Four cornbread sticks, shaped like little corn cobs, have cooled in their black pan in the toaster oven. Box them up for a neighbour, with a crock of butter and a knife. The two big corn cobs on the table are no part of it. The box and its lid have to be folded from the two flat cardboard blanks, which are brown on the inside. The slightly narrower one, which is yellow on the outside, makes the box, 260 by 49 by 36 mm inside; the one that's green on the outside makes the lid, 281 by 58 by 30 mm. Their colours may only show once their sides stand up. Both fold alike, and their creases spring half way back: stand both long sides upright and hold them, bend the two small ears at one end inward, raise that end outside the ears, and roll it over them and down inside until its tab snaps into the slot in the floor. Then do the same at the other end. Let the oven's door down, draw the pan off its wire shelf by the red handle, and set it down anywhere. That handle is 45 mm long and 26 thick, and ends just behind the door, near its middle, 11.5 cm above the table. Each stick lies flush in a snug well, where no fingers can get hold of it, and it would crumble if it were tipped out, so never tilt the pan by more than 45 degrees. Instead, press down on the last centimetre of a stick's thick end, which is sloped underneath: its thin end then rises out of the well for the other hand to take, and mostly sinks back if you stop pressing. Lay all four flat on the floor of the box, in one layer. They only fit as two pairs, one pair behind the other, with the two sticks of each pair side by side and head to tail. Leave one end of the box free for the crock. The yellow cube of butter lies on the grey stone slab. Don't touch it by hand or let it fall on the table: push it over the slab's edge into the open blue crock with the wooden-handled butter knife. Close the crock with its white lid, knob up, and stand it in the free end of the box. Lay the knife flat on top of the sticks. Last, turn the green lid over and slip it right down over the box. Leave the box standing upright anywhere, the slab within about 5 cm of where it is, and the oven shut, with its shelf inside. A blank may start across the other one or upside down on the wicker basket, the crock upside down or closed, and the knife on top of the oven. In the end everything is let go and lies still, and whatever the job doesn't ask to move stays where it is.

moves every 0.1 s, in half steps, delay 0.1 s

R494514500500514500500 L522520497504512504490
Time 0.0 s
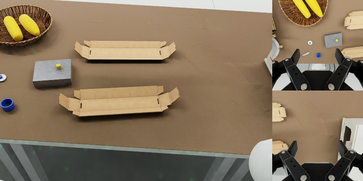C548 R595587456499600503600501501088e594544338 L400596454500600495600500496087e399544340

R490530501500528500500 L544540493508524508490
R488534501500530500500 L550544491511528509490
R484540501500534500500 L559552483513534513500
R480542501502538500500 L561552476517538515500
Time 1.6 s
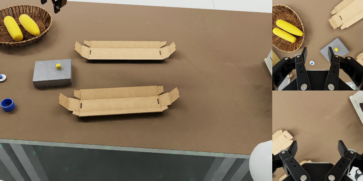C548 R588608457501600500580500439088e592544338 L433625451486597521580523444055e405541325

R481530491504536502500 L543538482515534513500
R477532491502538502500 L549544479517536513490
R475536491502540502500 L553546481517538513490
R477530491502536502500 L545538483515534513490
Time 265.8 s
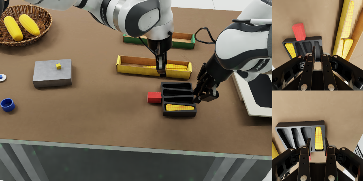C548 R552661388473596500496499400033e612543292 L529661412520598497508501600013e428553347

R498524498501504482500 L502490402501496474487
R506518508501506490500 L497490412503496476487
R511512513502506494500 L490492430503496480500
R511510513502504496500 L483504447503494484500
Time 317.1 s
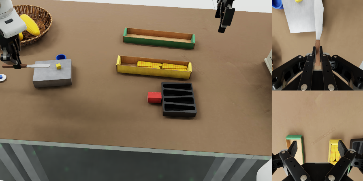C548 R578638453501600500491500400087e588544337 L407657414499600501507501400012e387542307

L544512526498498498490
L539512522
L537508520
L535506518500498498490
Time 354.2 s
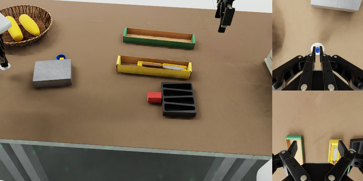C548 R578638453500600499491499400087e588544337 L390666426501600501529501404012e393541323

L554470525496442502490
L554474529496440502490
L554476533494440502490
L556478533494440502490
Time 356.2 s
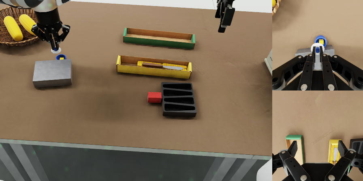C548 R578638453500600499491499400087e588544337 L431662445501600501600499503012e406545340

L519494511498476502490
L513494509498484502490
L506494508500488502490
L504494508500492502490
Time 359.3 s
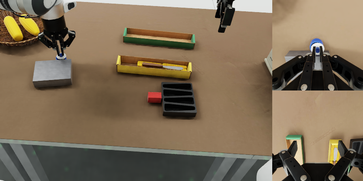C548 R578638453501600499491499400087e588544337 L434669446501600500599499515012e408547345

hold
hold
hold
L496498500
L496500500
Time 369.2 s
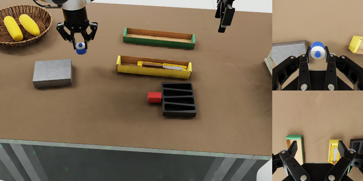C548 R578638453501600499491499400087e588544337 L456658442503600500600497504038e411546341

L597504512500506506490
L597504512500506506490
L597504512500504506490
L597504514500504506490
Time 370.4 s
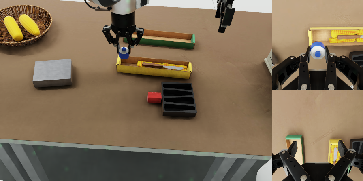C548 R578638453501600499491499400087e588544337 L494657437503600498599497490038e423552348

L517524525504498508490
L509528524504496508490
L509530525504496508490
L509530525504496506490
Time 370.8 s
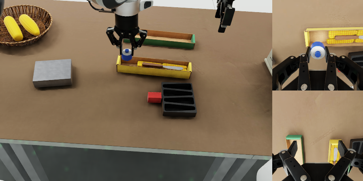C548 R578638453501600499491499400087e588544337 L496659437503600497599497489038e425553350

L511530525506496506490
L511524525506496506490
L512518527508496504490
L512514527508496504490
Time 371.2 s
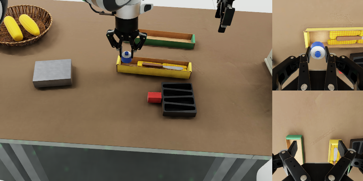C548 R578638453501600499491499400087e588544337 L496661436502600496599498489038e425554351

L512512527508496504490
L509512525508496504490
L509512525508496504490
L509512525508496504490
L509512525508496506490
L509512525508496506490
L511512521506496504490
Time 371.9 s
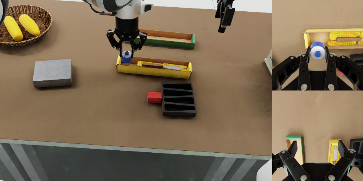C548 R578638453501600499491499400087e588544337 L496662437501600497599498489038e425554351

L509510520504498502490
L509508520
L507508520
L507508520
L507508518
L507508518
L507508518
L507508518
L507508518
L505508518
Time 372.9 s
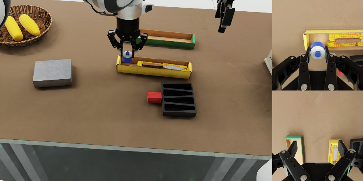C548 R578638453501600499491499400087e588544337 L497662438501600498599499489038e426555352

L505506512
L502502508
L500500504
hold
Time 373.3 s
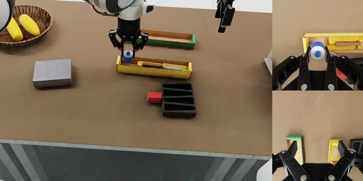C548 R578638453501600499491499400087e588544337 L498663439501600499599499490038e427556353

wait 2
L500502502
L500508504
L500512504
L500516502
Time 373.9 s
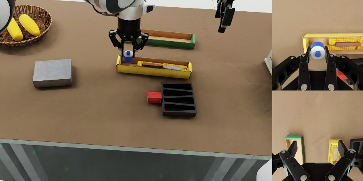C548 R578638453501600499491499400087e588544337 L498664440501600499599499490038e427556353

L500518502
L500518502
L500522500
L498524500
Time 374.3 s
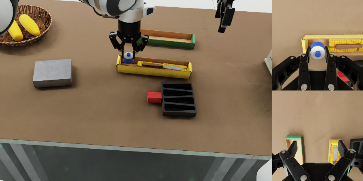C548 R578638453501600499491499400087e588544337 L498666440500600499599499490038e428557354

L498526498
L498528498
L496522496
L496520496
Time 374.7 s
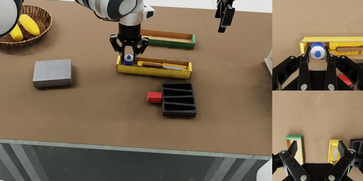C548 R578638453501600499491499400087e588544337 L498670441501600499599499490038e429558355

L496520494
L494516494
L494516494
L494514492
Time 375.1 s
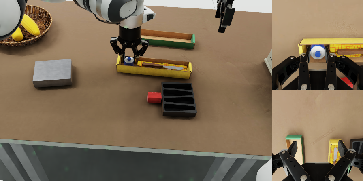C548 R578638453501600499491499400087e588544337 L499672441501600499599499490038e429559356

L494516492
L494516492
L492514492
L492510492
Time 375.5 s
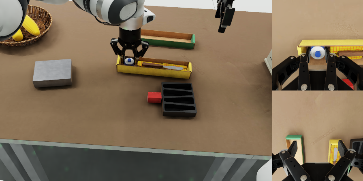C548 R578638453501600499491499400087e588544337 L499674441501600499599499490038e430559357

L491506490
L491502490
L491502490
L491502490
L491502490
L491502490
L491502490
L491502490
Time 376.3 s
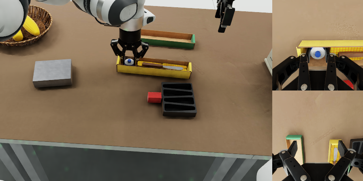C548 R578638453501600499491499400087e588544337 L499675441501600499599499490038e430560357

L491502490
L491502490
L492502492
L494502494
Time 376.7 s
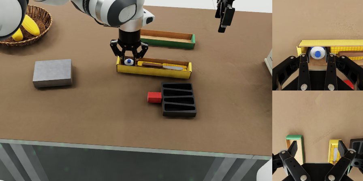C548 R578638453501600499491499400087e588544337 L498675441501600500599499490038e430559357

L496502496
L496502498
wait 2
L498500500
hold
L500500502
hold
L500498502500500502514
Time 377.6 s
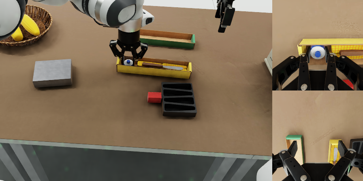C548 R578638453501600499491499400087e588544337 L498675440501600500599499490038e429559356

L500498504500500502507
R479512517 L500492504500500502507
R456524533 L500484504
R437536550 L500474508
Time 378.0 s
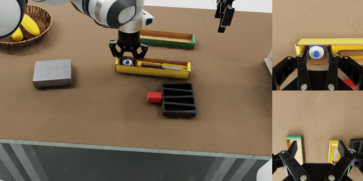C548 R577638453501600500491500400087e587544337 L498675440500600500599500490046e429559356

R443532549 L502472508
R437534558 L502466508
R433534562 L502464506
R426534568 L500460506
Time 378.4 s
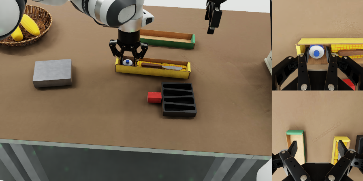C548 R570643458502600499491500400087e584547343 L498674440500600500599500490045e429558356

R437526560 L500464506
R435528562500502502500 L502458506
R432530564 L502450506
R424532568 L502444506
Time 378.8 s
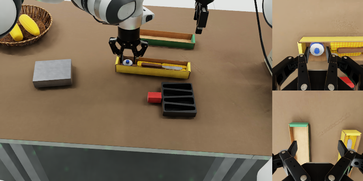C548 R561648464502600499491500400087e580551350 L498671440500600500599500490045e428557355

R437526558 L502448508
R433530560 L502440508498498500500
R431530562500502502500 L501430510498496500500
R424532566 L499422510496494498500
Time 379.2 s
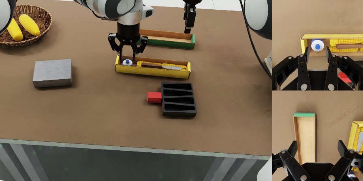C548 R553653471501600500491500400087e575557357 L497666439500600501600500490045e427556353

R435526554 L501430510496494498500
R443542547 L493436512494486494507
R448558541 L485442513490478493507
R452566539 L479444513485472489507
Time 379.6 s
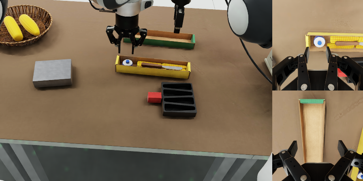C548 R545659478501600501490501401087e571563364 L495659440500600501600500495048e425554351

R462550532 L471446516483464487500
R471528526 L467446516481458483500
R479508521 L465448516481454481507
R483494515 L465448514481452481507
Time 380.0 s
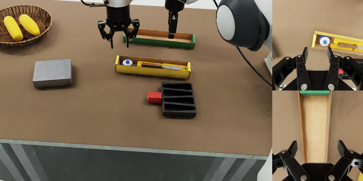C548 R542667480502600499490500401087e569569368 L489654441505600495599496513052e422552350

R485490513 L463450512479452481507
R486492509 L462450508479452481500
R488496507 L462452508481452481507
R488496507 L462452506481452481507
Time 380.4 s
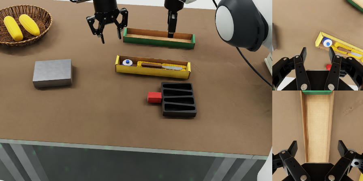C548 R541666481502600500490500401087e569570369 L482650444514598489592491538059e418551350

R488496507 L462450506481452479507
R488496507 L462450504481452479500
R488496507 L462448506481452479507
R488496507 L462448506481452479507
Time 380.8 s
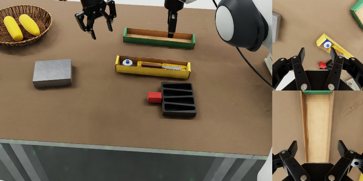C548 R541666481502600500490500401087e569570369 L474646446524596486579489560066e414549348

R490498507 L462448506481452479507
R494500504 L462448506483454479500
L462448506483454479507
L462448506483454479507
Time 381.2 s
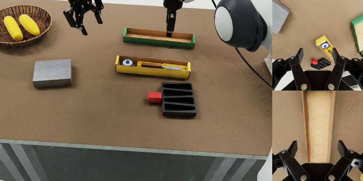C548 R539666482500600501489501401087e569570369 L466642448535593486560490579073e410548346

L464446508483452479507
L464446508483452479500
L466446508485456479507
L472448508487462481507
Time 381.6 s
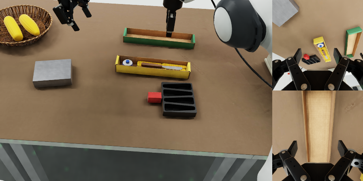C548 R539666482500600500489500401087e568571369 L458638449544589488538493592080e407546344

L478452507489468483507
L492458504493480486500
L498462506495484486500
L500464506495486488500
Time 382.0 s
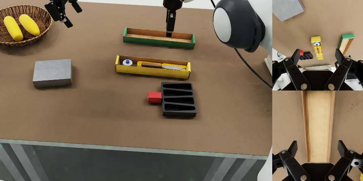C548 R539666482501600500489500401087e568571369 L453635450550586491522497598087e404545341

L498464508495486488500
L495462510497484488500
L495462510497484486500
L495462510497486486500
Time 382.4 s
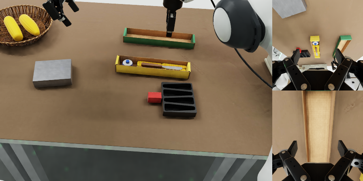C548 R540666482501600500490500401087e568571369 L451634450552585493514500599087e403545340

L501464510499490488500
L505468510501494490500
L511470509502498492500
L513470509504500492500
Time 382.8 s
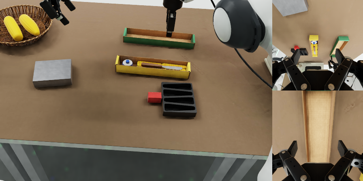C548 R540666482501600500490500401087e568571369 L449633450554584494508502600087e402544339

L513470511504500494500
L513470511504500494500
L513472511504502494500
L513472511504502494500
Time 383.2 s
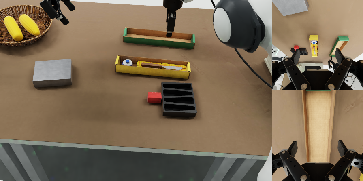C548 R540666482501600500490500401087e568571369 L449633450554584494508502600087e402544339

L513472511504502494500
L513472511504502494500
L513472511504502494500
L513472511504502494500
L513474511504502494500
L511480509504502494500
L506488506
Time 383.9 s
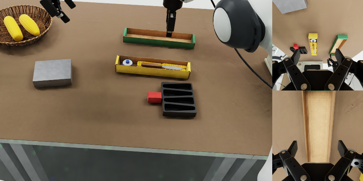C548 R540666482501600500490500401087e568571369 L450631451556583495507501600087e402544338

L504494504
L504496504
L504496504
L504496504
L502496504
L502496504
L502498504
L502498504
L502498504
L502498504
L502498504
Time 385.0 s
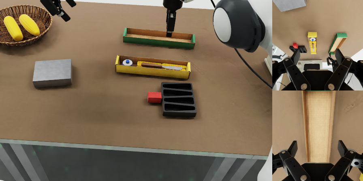C548 R540666482501600500490500401087e568571369 L451630451557582496507500600087e402544338

hold
hold
hold
L500504504
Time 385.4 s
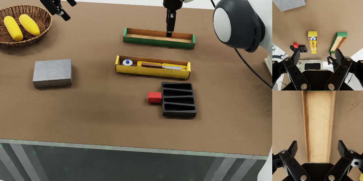C548 R540666482501600500490500401087e568571369 L451629451557582496508500600087e402544338

L500504504
L500504504
L500504502
hold
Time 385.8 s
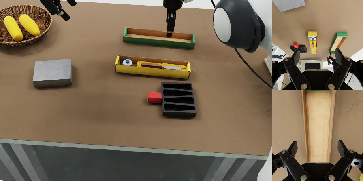C548 R540666482501600500490500401087e568571369 L451629451557582496508500600087e402544339

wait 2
R500510498
R502518496500502500500
R502528496
R500534498
R498538500
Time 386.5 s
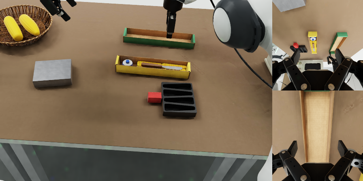C548 R540668481501600499490499401087e568571369 L451630451557582495508500600087e402544339

R498538502
R496538502
R494536504
R494532504
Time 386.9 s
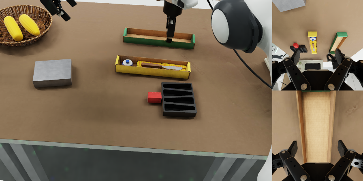C548 R541673481501600499489499401087e568572370 L451630451557582495508500600087e402544339

R492530502
R492526502
R492524502
R494518502
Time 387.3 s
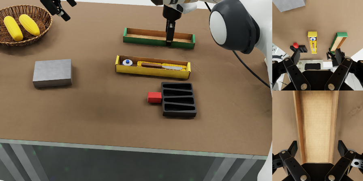C548 R541677481501600499489499401087e567574371 L451630451557582495508500600087e402544339

R494512502
R494506502
R492504502
R492504502502500502460
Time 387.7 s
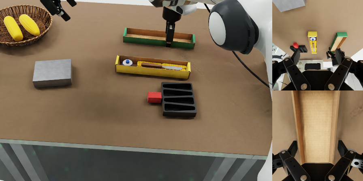C548 R541679481501600499489499401087e567574371 L451630451557582495508500600087e402544339

R494504502502500502460
R496504502502500502460
R496504502502500502460
R496504500500500502460
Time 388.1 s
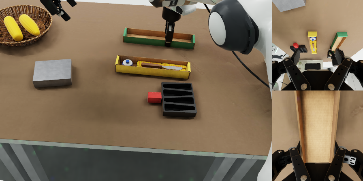C548 R540679481501600499489499401063e567574371 L451630451557582495508500600087e402544339

R498504500500500502460
R498504500500500502460
R498504500
R498504500
R498504500
R498504500
R498474500
R498446500
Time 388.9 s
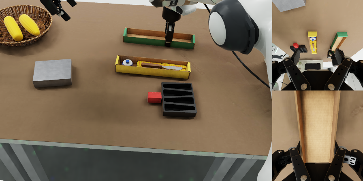C548 R540679482500600499488499401063e567574371 L451630451557582495508500600087e402544339

R498418500
R498394498
R495382488500498504490
R493378482500498508490
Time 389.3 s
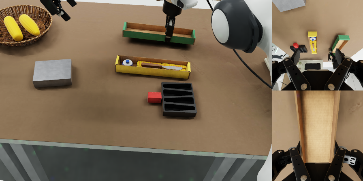C548 R539671483499600501488500401063e568572370 L451630451557582495508500600087e402544339

R497406480498500506490
R486422465499500520490
R475436453500498532490
R468448440500498542490
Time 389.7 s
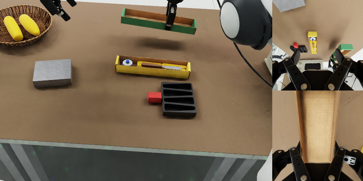C548 R537658482491600502489501401063e571566366 L451630451557582495508500600087e402544339

R468452434503498546490
R468454430505500548490
R468456426505500550490
R466458424505500550490 L522494495497500484500
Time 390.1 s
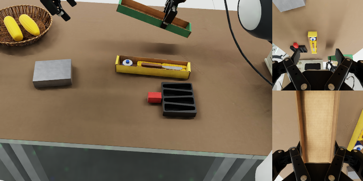C548 R530652476467594503489499401063e576559361 L451630451557582495508500600087e402544339

R468460424505500548490 L543490489496500470500
R468460424507500548490 L557488483496502458500
R466462426507500548490 L561490478497502452500
R466462426507500548490 L561492472497502450500
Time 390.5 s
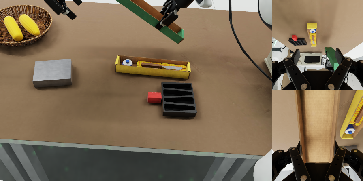C548 R524647468442582505489499401063e581553354 L458627451569572494508501600087e402545340

R466462428507500548490 L560492470497502448500
R468460428507498548490 L560490468497502448500
R466460428505498548490 L560490468497500448500
R464458426505496550490 L562490468497500450500
